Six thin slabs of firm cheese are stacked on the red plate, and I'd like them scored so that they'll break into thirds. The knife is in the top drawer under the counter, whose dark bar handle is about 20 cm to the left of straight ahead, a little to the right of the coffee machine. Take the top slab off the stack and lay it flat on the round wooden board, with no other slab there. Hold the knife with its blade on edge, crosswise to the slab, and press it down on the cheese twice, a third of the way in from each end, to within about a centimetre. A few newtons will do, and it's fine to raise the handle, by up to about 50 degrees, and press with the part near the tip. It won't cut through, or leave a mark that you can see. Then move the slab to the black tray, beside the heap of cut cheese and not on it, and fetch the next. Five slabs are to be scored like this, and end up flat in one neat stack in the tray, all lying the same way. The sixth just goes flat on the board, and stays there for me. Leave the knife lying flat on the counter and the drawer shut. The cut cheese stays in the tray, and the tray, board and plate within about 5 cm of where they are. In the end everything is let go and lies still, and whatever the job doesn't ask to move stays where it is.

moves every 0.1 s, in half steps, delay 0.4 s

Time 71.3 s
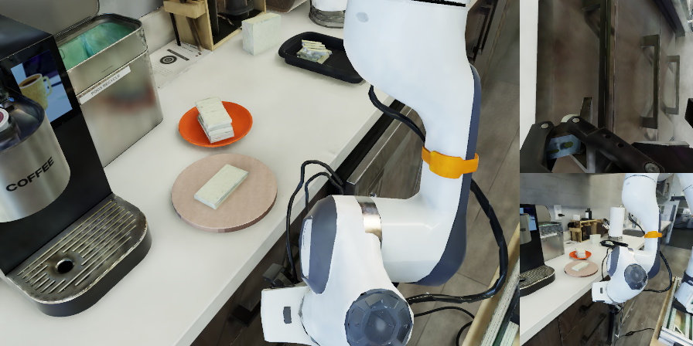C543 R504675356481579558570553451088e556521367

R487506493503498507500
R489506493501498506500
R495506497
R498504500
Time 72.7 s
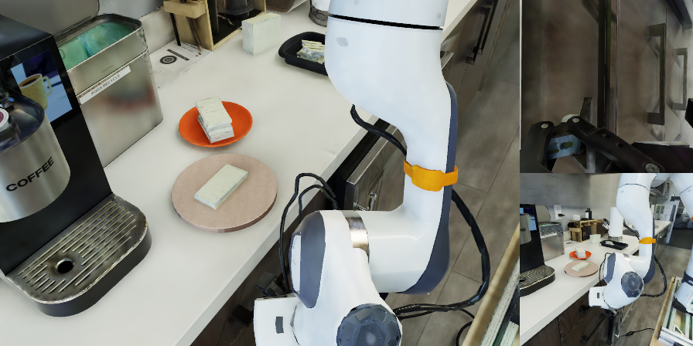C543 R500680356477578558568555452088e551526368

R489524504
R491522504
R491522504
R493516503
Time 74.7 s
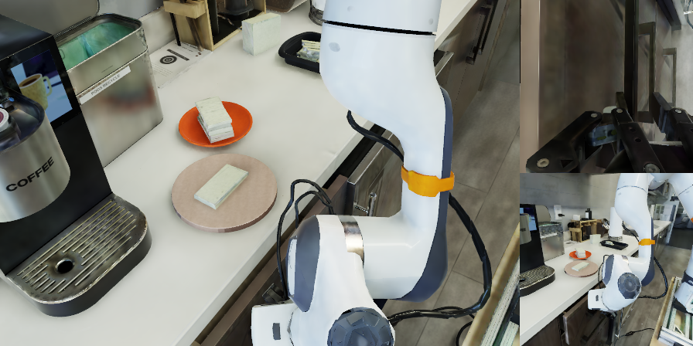C543 R503681352481581556571550450025e550527368

R629498424496504493500e506482450
R612498436496504493500e505486454
R594498450497504493500
R580496459497504493500
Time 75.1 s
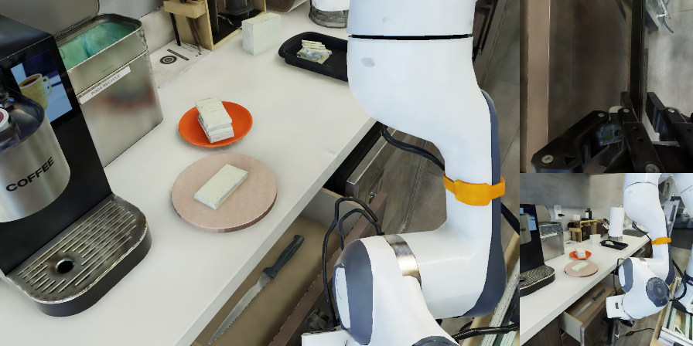C543 R519681340482583553572548450020e551525363

R559494475497504493500
R544494486497504493500
R534494494499506494500
R530494497499506494500
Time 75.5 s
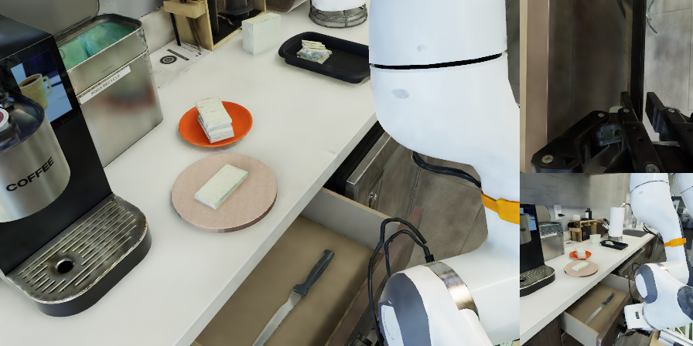C543 R532682331483583552573547450020e551524357

R530494497499506494500
R530494497499506494500
R527494498499504494500
R523494499
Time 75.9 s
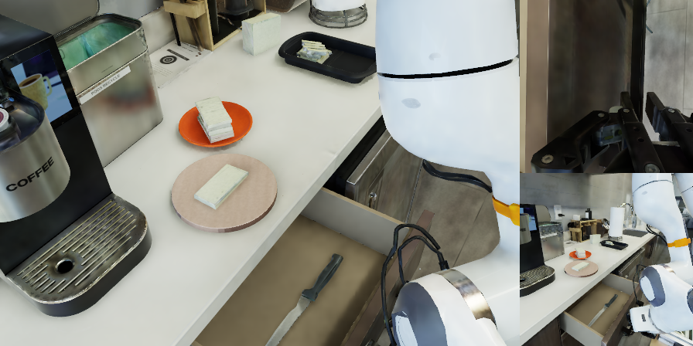C543 R535682329483584552573546450020e550524356

R520496501
R516496500
R516496500
R516496500
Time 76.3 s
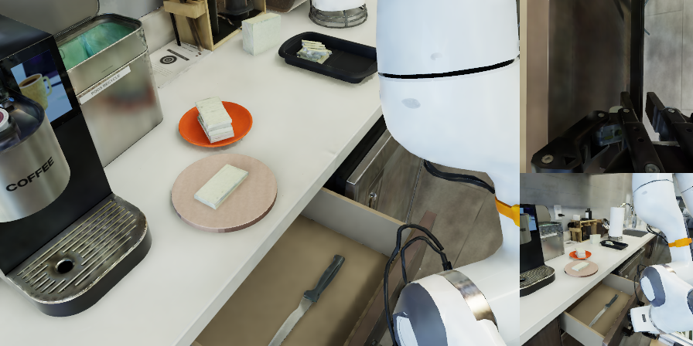C543 R537681328485584552573546448020e550524355

R516496500
R515496499
R515496499
R515496499
R515496499
R515496499
R515496499
R515476499
R515458499
R512418501493498494500
R506386508487494495500
R490352526475494494500
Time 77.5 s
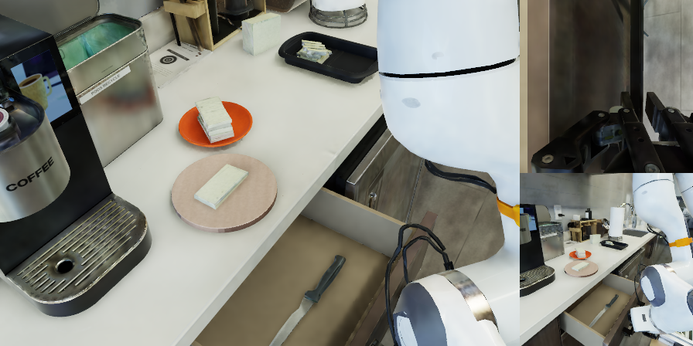C543 R537681328485584553572546448020e551523355

R470330548470492497500
R443346610465490500500e871396323
R405354658456490510500e822430371
R366368690444490518500e749452438
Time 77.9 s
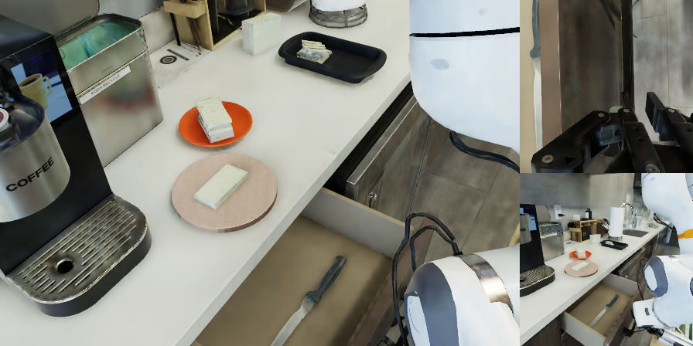C543 R541673324492587548573538443020e561515354

R355382704431490521500e672470510
R364426702428490518500e569486564
R381472700427488514500e481500598
R400530671442488511500e402516610
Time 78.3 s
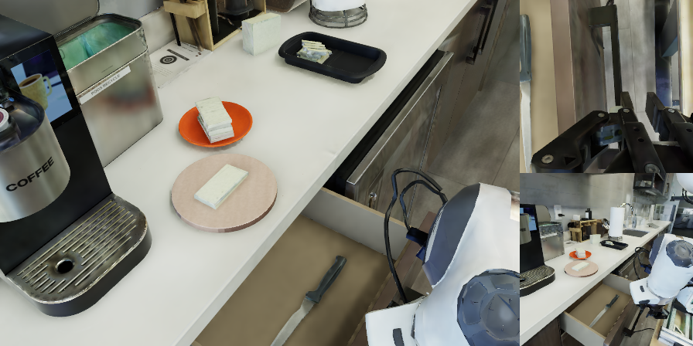C543 R546662332507592538575520437020e588501343

R416580645457490508500e342534611
R433604609474490504500e321546595
R447614570488490499500
R458586529496490499500
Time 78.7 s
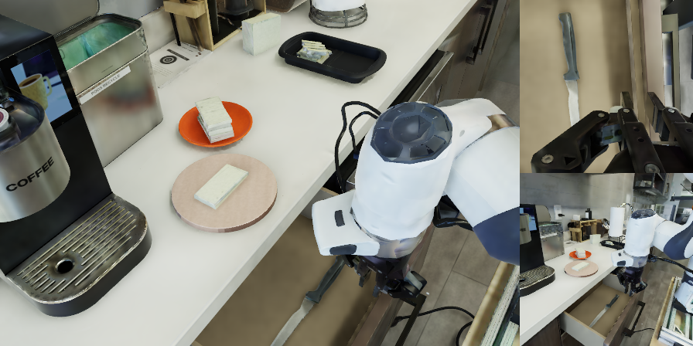C543 R532653350503599515574508433020e601499344

R465554516498492501500
R472524516500492502500
R475506517501492504500
R477500517503492505500
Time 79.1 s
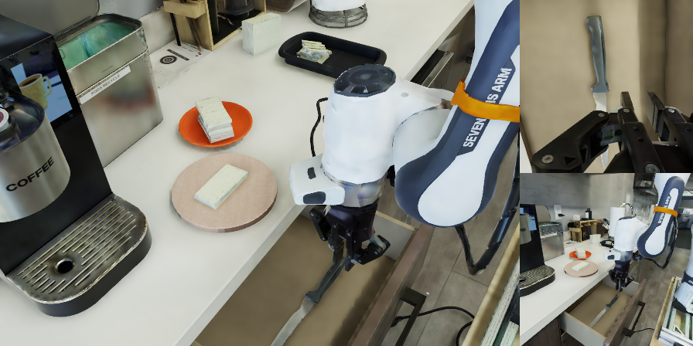C543 R525663365501600501574500433020e586502355

R479498518503492505500
R484500515501492504500
R491502510501494502500
R496504507
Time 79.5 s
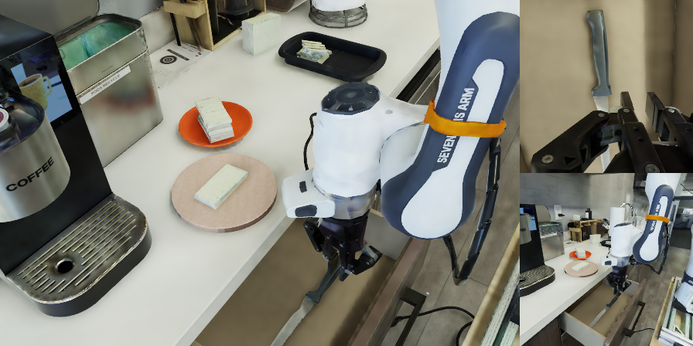C543 R524668365502600499574498433020e577505357

R499504504
hold
hold
hold
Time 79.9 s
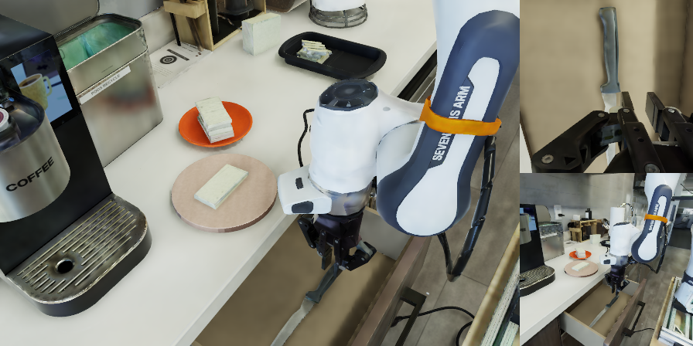C543 R521668367500600500576500435020e577505358

hold
hold
R497518505503502505540
R493540511506502510540
